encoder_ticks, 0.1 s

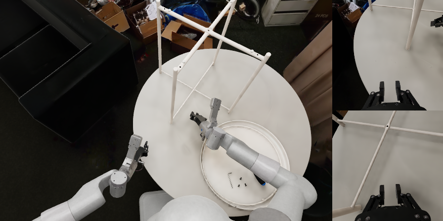R joints 34 44 -59 -101 102 4 -50, 528 -150 70, 72 13 -68, -20 -90 -39, 22. L joints -33 69 72 -132 -73 15 39, 388 131 132, 74 -35 -58, -43 -90 0, 22. Camera 128 49 1113, 39 -4 -92, -11 -99 0
2438,2547,1377,895,3211,2092,1475,22,1678,2831,2865,540,1218,2215,2491,22

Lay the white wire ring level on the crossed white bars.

2418,2611,1361,835,3185,2110,1495,22,1678,2831,2865,540,1218,2215,2491,22
